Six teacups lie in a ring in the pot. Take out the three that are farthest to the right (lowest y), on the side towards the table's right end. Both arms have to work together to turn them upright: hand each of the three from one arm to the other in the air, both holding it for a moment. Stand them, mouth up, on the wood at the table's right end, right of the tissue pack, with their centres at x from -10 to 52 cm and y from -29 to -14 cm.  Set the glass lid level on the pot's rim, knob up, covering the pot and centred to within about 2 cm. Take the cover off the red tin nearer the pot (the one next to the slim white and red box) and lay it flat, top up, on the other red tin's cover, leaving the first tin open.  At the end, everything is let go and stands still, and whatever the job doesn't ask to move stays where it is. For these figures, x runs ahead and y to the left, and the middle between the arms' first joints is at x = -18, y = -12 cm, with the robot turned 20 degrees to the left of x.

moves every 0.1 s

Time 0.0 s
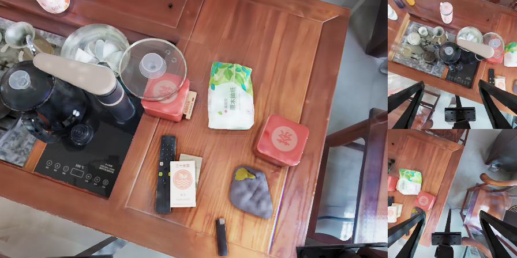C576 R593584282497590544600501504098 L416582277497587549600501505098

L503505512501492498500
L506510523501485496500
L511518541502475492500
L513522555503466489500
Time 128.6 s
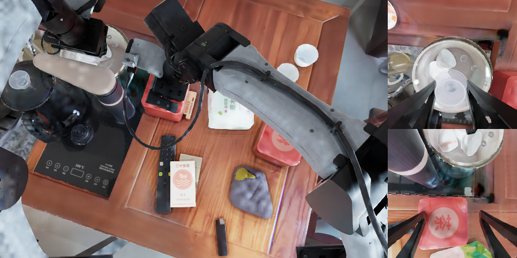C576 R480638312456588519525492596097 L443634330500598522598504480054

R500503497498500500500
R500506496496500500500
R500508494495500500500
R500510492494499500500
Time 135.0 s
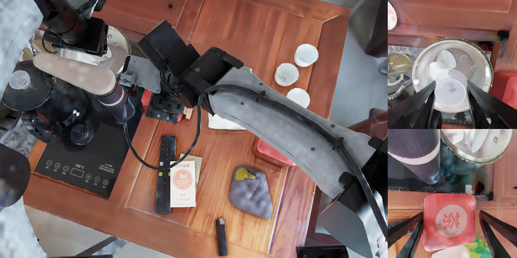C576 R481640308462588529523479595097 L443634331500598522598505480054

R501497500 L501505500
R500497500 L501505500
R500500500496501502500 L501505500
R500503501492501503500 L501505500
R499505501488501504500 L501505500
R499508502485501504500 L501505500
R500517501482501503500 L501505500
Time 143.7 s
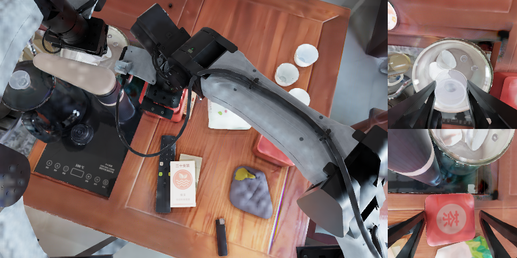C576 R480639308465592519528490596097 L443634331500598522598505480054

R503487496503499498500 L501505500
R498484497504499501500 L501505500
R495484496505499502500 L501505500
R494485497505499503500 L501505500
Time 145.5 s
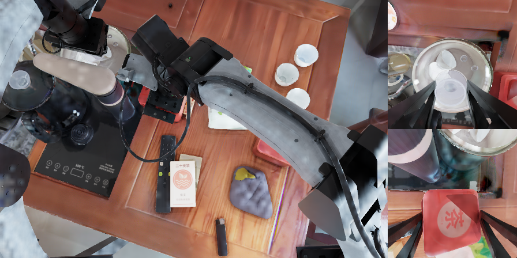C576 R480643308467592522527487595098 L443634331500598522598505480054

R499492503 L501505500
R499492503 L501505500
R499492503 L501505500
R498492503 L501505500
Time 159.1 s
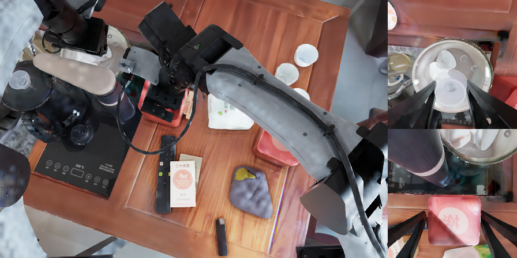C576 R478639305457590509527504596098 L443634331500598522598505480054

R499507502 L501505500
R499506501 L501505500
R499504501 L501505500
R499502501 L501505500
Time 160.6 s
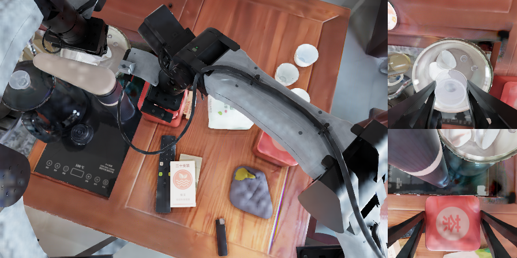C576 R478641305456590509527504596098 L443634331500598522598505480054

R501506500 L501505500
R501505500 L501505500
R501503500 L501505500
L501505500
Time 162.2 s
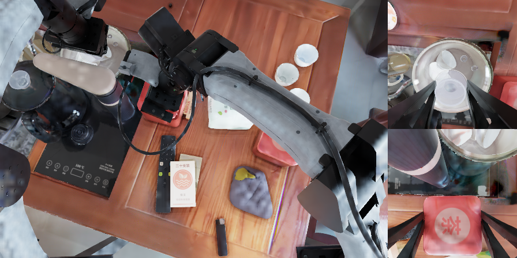C576 R478642305456590509527504596095 L443634331500598522598505480054

R501480499 L501505500
R500473500 L501505500
R499468502 L501505500
R500476501 L501505500
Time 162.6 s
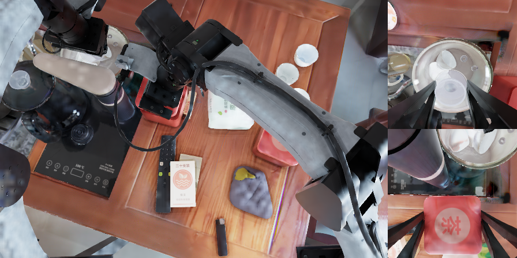C576 R477636306456589509527504596095 L443634331500598522598505480054

R502486499 L501505500
R503494498 L501505500
R502496499 L501505500
R501495500 L501505500
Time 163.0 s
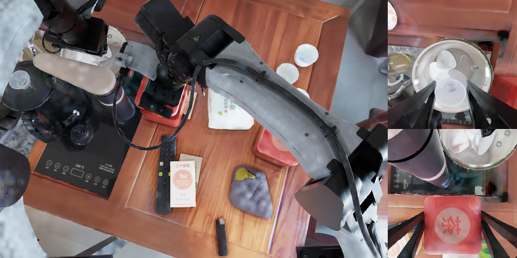C576 R478635305457590508527504596095 L443634331500598522598505480054

R500494501 L501505500
R499494501 L501505500
R499494502 L501505500
R499496502 L501505500
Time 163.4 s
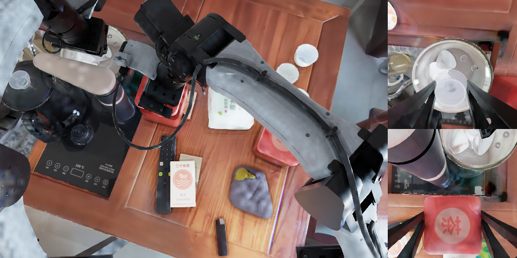C576 R478634305457590508527504596095 L443634331500598522598505480054

R500498501 L501505500
R500498501 L501505500
L501505500
R499498501 L501505500
L501505500
L501505500
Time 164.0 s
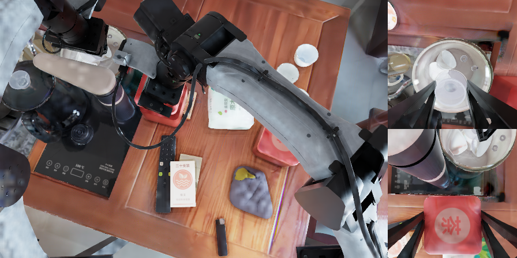C576 R478633306457590509527503596095 L443634331500598522598505480054

L501505500
R500502499 L501505500
R500502499 L501505500
L501505500
R501502500 L501505500
L501505500
L501505500
R500502499 L501505500
L501505500
L501505500
R510492497500501500500 L501505500500500500522
R520482493500502500500 L501505500500500500522
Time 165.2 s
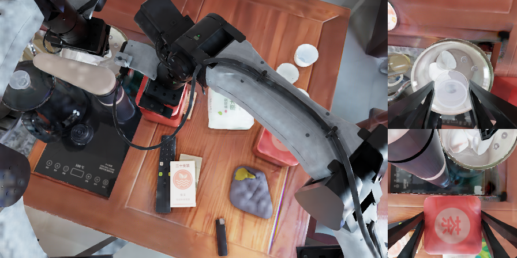C576 R479636304459591507527505596095 L443635332500597523598505480068

R539478488501507500500 L501503499499500500514
R551464489504512503500 L500501497
R558459490507516506500 L500501496
R555462495509519507500 L500501496
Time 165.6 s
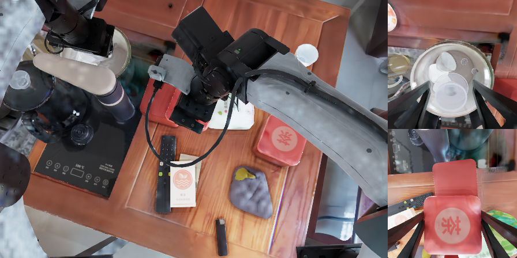C576 R498634297464593507536507593095 L443635332500597523598505481075

R554472495508520506500 L500491496
R554480494507520505500 L500481497
R556483493506520504500 L497468498501500500500
R557482492506520504500 L494458497504500500500
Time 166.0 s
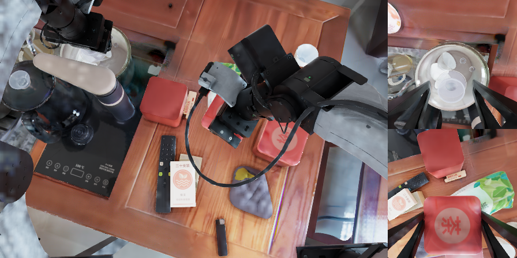C576 R518632291466593516553505585095 L443631332500597523598505481075

R557481492506520504500 L489452495506500500500
R558482491506520503500 L485446494508500500500
R558486489505520503500 L484441495510501499500
R558489488505519502500 L482437496511500499500
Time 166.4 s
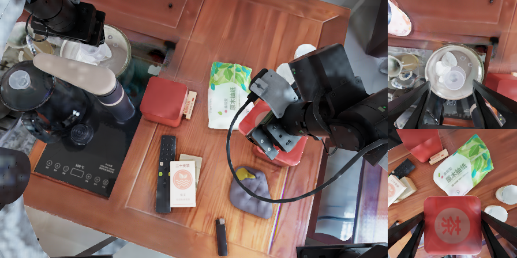C576 R538630286469592524568504573095 L441622332500597526598505481075

R543501491504515502500 L486447496510501499500
R528511496504511502500 L491461495507501500500
R511510501504506502500 L495474494504502500500
R503502505504504502500 L496479495504502500500
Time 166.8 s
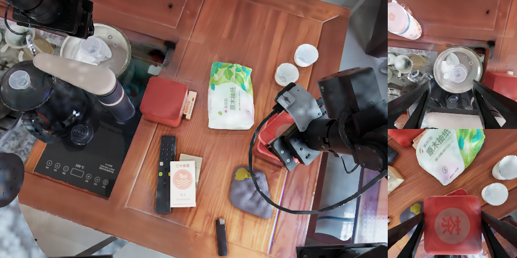C576 R548636282473593526575504566095 L439616331500596529598506482075

R499490509506503503500 L497479498505502500500
R499488509506503503500 L497480498505501499500
R500489507505503502500 L497481498505501499500
R500490506504503502500 L497485499504500499500
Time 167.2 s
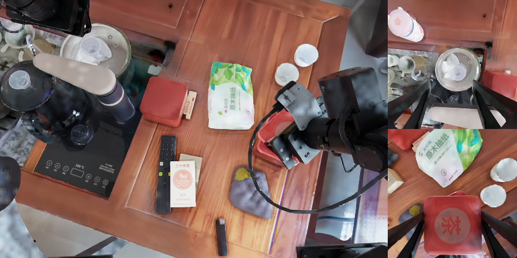C576 R548635283472592528575503566095 L439612331501595532598506481075

R500491505503502502500 L498492500
R500493504502501501500
R500496503 L500505502
R499496502 L500505501
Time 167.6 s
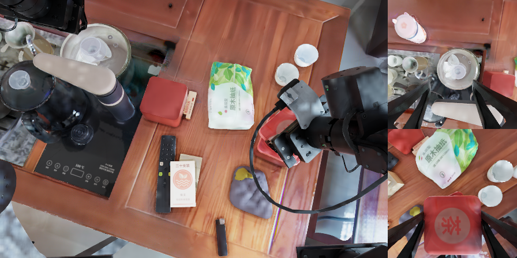C576 R548634284472591530576503564095 L438609330501594534598506481075

R499496502 L500505501
R499496502 L500505501
R499497502 L500503502
L500502502
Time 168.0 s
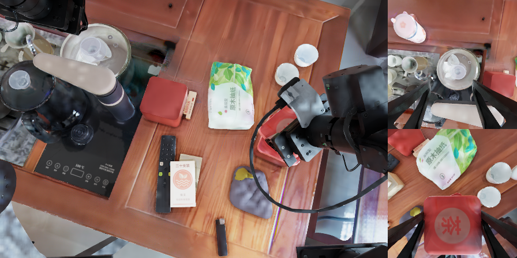C576 R548633285471591531576502564095 L438610330501594534598506481075

L500502501
L500502501
L500502501
L500502501
L500502501
L500502501
L500502501
L500502501
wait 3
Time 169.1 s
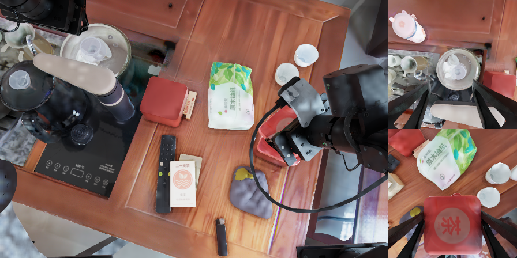C576 R548633285471591531576502564095 L438611331501594533598506481075

hold
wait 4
R501505498
R501509497
R501513496
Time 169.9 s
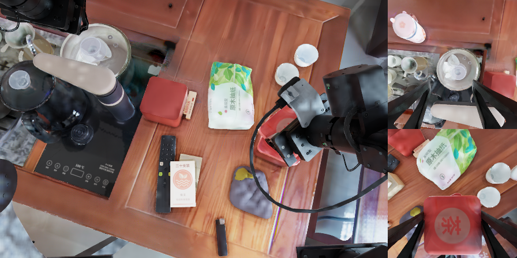C576 R548633285471591531576502564095 L438611331501594533598506481075

R502516495
R501516495
R501514497
R500510499
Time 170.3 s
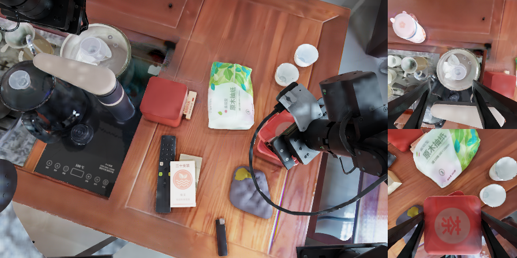C576 R548636283472591530576502564095 L438611331501594533598506481075

R500508499
R500506499501500500514
R500507498
R501507497
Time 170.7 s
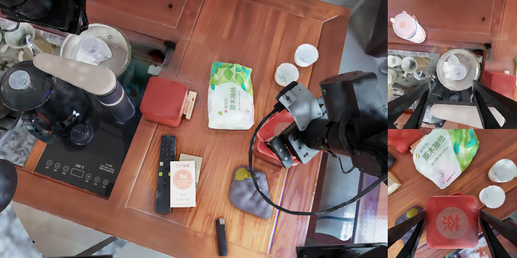C576 R548637284471591531576502564097 L438611331501594533598506481075

R501508496
R501506497
R500502499
R500496500
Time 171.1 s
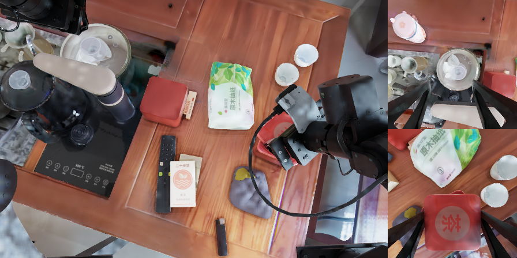C576 R548638283472591531577502564097 L438611331501594533598506481075

R500492500
R500488499
R500486499
R502481498
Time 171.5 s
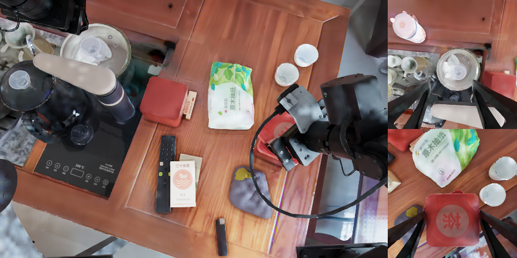C576 R548636283472591531577502564097 L438611331501594533598506481075

R503477497
R510472488
R516468480
R524467471
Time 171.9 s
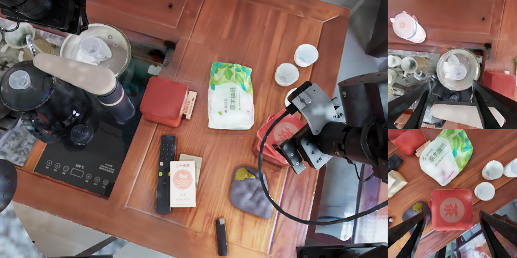C576 R551628281472590534577500563097 L438611331501594533598506481075

R528468466
R527474464496498500500
R525478463495497500500
R514487472495496500500
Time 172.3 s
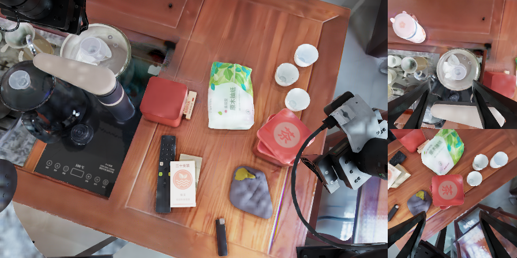C576 R561619272473589536579499561097 L438611331501594533598506481075

R505494481495496500500
R498498489495496501500
R497498494496497501500
R497497496497497502500
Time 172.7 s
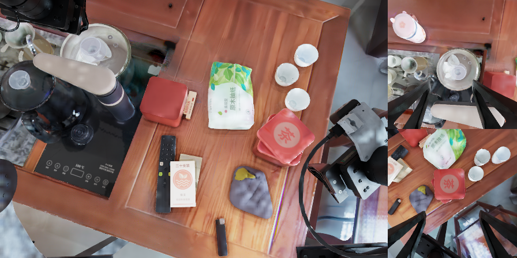C576 R562619269473590533578500563097 L438611331501594533598506481075

R497497497498498502500
R497497498498498501500
R498499499
hold
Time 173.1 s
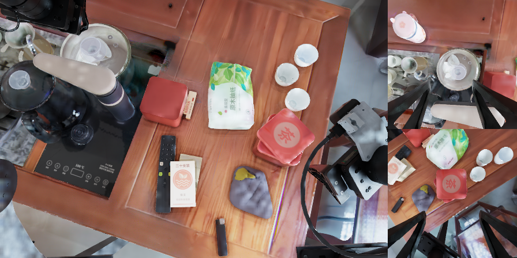C576 R562618269472591531577502564097 L438611331501594533598506481075

hold
hold
hold
hold
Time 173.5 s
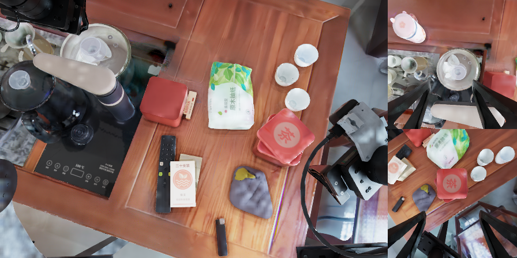C576 R561618269471591531577502564097 L438611331501594533598506481075

hold
hold
hold
hold
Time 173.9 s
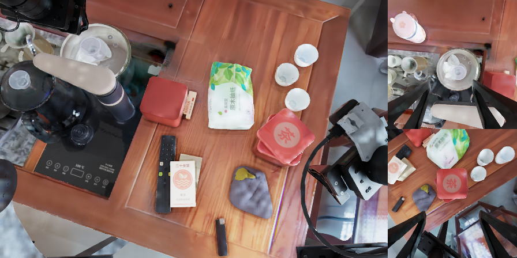C576 R561618269471591531577502564097 L438611331501594533598506481075

hold
hold
hold
hold
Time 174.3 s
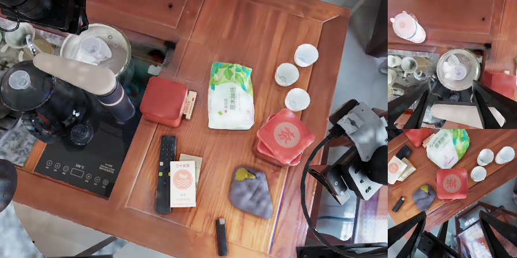C576 R561618269471591531577502564097 L438611331501594533598506481075

hold
hold
hold
hold
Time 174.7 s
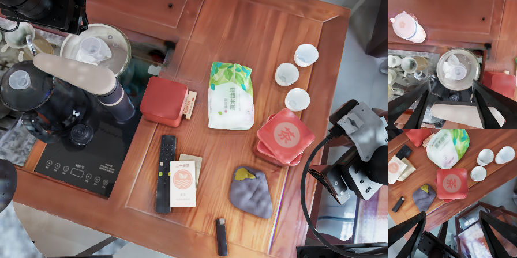C576 R561618269471591531577502564097 L438611331501594533598506481075

done
